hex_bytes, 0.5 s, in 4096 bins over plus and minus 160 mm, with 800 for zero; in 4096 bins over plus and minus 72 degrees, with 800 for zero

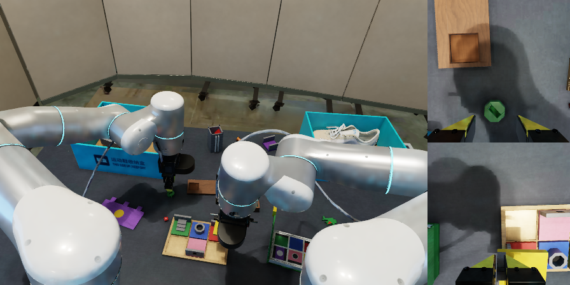R 81 783 487, 2 99 13, -98 0 18, 10. L -135 853 721, 1 100 -1, -7 -1 -100, 43. Camera 911, 2 66 75, 100 -4 0

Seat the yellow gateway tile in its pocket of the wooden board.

95089A96E7FE7FE7DAFFF800800800800800800812
